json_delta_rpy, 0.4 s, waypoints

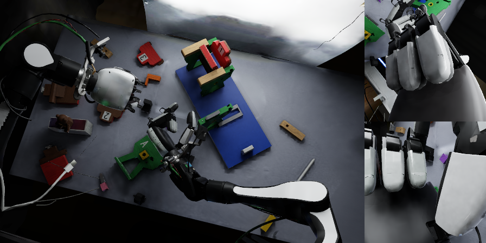R 417 109 114, 83 -23 -51, -24 -97 5, 36, tips 44 104 72, 47 42 77, 26 78 11, 41 75 -2, 54 74 -18. L 402 284 202, -20 11 -97, -7 -99 -10, 83, tips 34 -124 78, 36 -14 82, 23 -72 15, 36 -75 1, 52 -72 -12. Camera 174 47 985, 24 6 -97, 25 -97 0

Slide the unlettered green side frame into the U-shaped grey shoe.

{"right": {"position": {"x": -27.0, "y": -23.3, "z": -49.5}, "rotation": {"roll": 5.4, "pitch": 8.5, "yaw": -22.5}, "grip": 0.35, "thumb": {"thumb_x": -0.1, "thumb_y": 0.8, "thumb_z": 0.1}}, "left": {"position": {"x": 0.1, "y": -0.1, "z": 0.1}, "rotation": {"roll": 0.0, "pitch": 0.0, "yaw": 0.1}, "grip": 0.86, "thumb": {"thumb_x": -0.1, "thumb_y": -0.3, "thumb_z": 0.0}, "index": {"index_x": -0.1, "index_y": 0.3, "index_z": 0.0}}}
